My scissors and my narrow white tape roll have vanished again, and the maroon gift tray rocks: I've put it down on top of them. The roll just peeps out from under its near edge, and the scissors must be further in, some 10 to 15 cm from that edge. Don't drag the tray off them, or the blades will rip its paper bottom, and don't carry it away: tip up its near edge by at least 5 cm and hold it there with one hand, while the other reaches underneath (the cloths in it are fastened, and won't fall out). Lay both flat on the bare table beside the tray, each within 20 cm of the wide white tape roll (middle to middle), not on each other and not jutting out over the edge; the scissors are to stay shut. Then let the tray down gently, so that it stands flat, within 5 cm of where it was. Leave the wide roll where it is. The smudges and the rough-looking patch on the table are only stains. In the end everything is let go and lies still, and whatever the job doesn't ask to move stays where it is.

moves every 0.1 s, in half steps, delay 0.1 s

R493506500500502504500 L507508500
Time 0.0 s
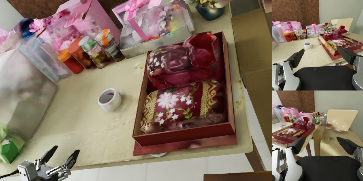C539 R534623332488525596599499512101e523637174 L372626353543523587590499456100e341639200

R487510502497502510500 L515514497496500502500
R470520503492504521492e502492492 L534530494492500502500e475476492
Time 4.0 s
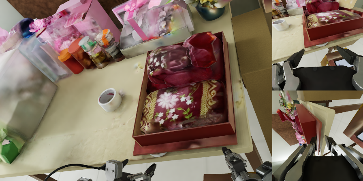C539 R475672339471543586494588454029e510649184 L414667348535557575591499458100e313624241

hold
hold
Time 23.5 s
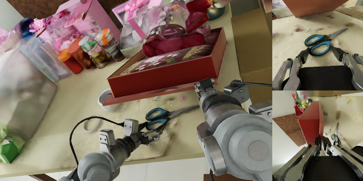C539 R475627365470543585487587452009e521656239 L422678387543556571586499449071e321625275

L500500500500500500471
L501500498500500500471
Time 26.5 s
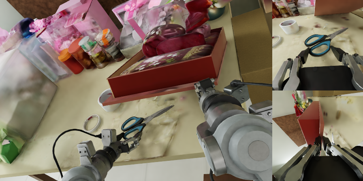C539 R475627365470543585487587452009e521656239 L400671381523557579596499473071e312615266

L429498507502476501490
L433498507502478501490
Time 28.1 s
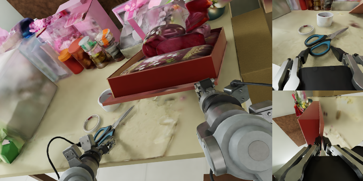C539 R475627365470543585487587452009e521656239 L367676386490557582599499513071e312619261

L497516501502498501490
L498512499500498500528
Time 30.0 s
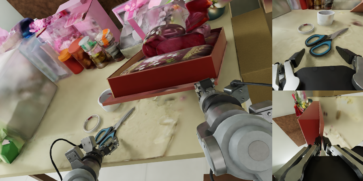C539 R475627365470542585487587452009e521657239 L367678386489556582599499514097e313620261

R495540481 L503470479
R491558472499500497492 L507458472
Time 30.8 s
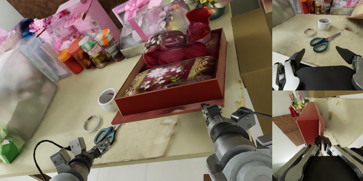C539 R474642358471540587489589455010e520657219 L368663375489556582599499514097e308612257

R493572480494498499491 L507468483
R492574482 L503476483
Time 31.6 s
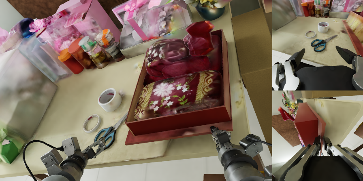C539 R472662354471541586491589455012e519655204 L369656372489556582599499514097e306608256

R494544490e485500482
R495538492
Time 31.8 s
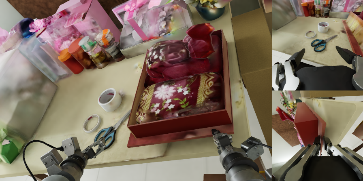C539 R472666353471542586492589454012e518655202 L369656372489556582599499514097e306608256

R497538494498500499490
R497536494
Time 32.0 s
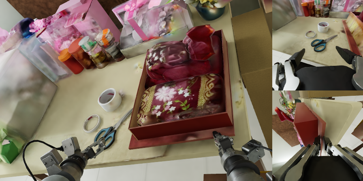C539 R472668353471542586492589455012e518655201 L369656372489556582599499514097e306608256

R495532492
R496526495
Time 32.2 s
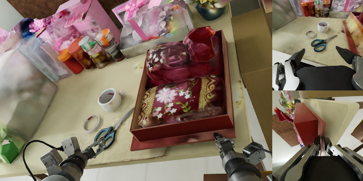C539 R472670353472541587492589455012e517655200 L369656372489556582599499514097e306608256

R496524495
R496524495
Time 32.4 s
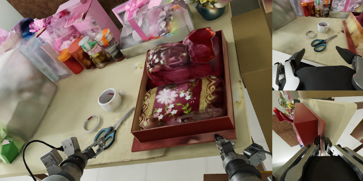C539 R472672353472541587492589455012e517654200 L369656372489556582599499514097e306608256

R496524495
R496522495
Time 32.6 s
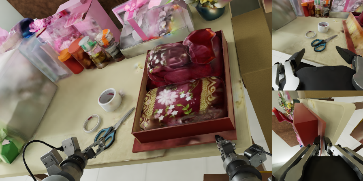C539 R472673353472541587492589455012e517654200 L369656372489556582599499514097e306608256

R494518494
R494514494
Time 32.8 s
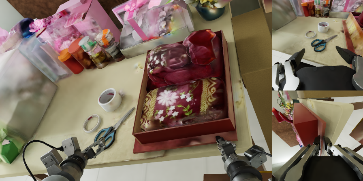C539 R472674353472541587492589455012e517654200 L369656372489556582599499514097e306608256

R496512495
R496512495
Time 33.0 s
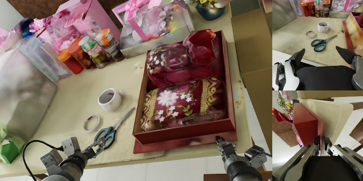C539 R472674353472541587492589455012e517654199 L369656372489556582599499514097e306608256

R496512495
R496512495
R496510495
R496508495
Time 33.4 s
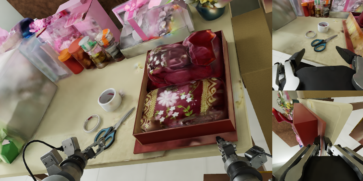C539 R472675353472542586492589455012e517654199 L369656372489556582599499514097e306608256

R495506497
R495506497
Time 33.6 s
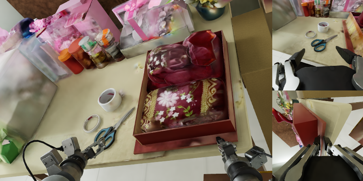C539 R472675352472542586492589454012e517654199 L369656372489556582599499514097e306608256

R495506497
R497504498
R497504498
R497502498
R497502498
hold
R498502499498498499514
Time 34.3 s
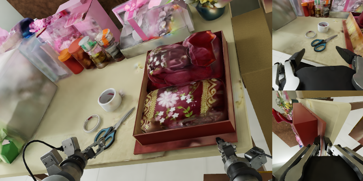C539 R472676352472542586492589454012e517654199 L369656372489556582599499514097e306608256

R498502499498498499506
R499498502501500498510
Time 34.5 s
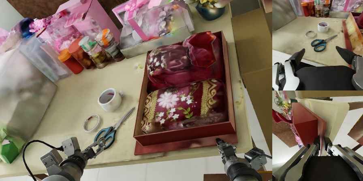C539 R472677352471543585493588453017e517654199 L369656372489556582599499514097e306608256

R501496503
R501496498
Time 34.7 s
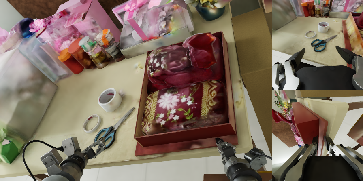C539 R471677352472543585493588453022e517654199 L369656372489556582599499514097e306608256

R500496496
R500496488
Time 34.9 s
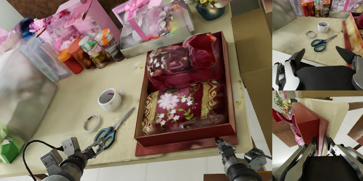C539 R471677351472543586493588453024e517654199 L369656372489556582599499514097e306608256

R499496486
R500502481
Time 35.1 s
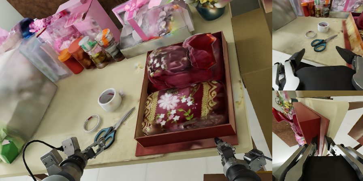C539 R471676350471542586493588454024e517654198 L369656372489556582599499514097e306608256

R500504481
R500504477
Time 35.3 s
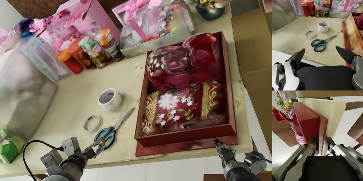C539 R471676349472542586493588454024e517653196 L369656372489556582599499514097e306608256

R499502474
R499490458500500500507
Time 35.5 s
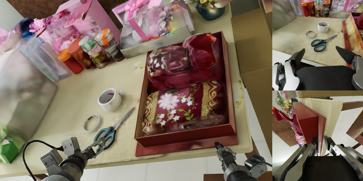C539 R470676346472542586493588454024e517652194 L369656372489556582599499514097e306608256

R500478444500500500507
R508470447498500499525
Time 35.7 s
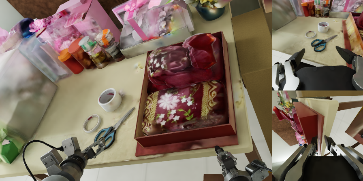C539 R470674342471542586493589454028e518650190 L369656372489556582599499514097e306608256

R515462458500500500522
R520458466500500500534
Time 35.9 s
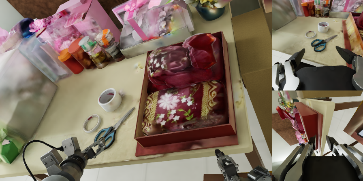C539 R471671337471542586493588454042e520647185 L369656372489556582599499514097e306608256

R522460471498500499524
R522460474501500498534e507476472
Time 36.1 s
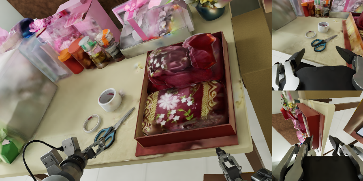C539 R473667334471543586492588454062e521644182 L369656372489556582599499514097e306608256

R522460474501500498524e504476470
R516472477498500499525
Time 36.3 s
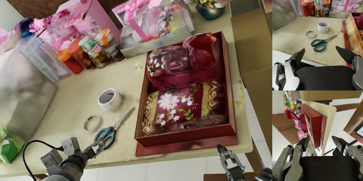C539 R475662331471542586493589454081e522642179 L369656372489556582599499514097e306608256

R512476484500500500514
R508490491500500500508
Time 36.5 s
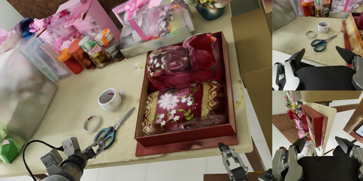C539 R476659329471542586493588454096e523640177 L369656372489556582599499514097e306608256

R505498496
hold
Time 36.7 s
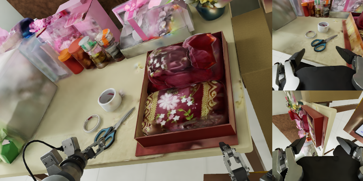C539 R477658329471542586492588454100e523639176 L369656372489556582599499514097e306608256

hold
hold
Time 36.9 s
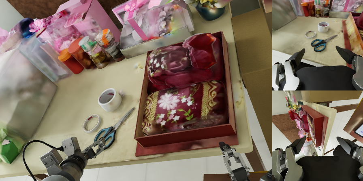C539 R477658328471542586492589454100e523639176 L369656372489556582599499514097e306608256

hold
hold
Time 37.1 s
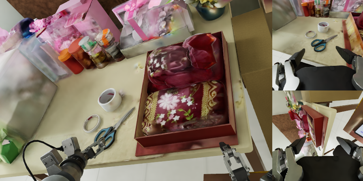C539 R477658328471542586493589454100e523639176 L369656372489556582599499514097e306608256

hold
hold
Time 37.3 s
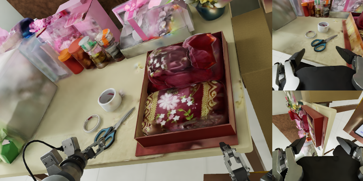C539 R477658328471542586493589454100e523639176 L369656372489556582599499514097e306608256

hold
hold
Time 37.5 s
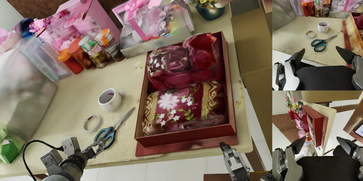C539 R477658328471542586493588454100e523639176 L369656372489556582599499514097e306608256

hold
hold
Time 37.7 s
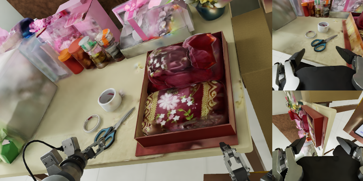C539 R477658328471542586493588454100e523639176 L369656372489556582599499514097e306608256

hold
hold
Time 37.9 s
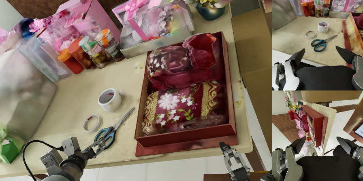C539 R477658328471542586493588454100e523639176 L369656372489556582599499514097e306608256

done
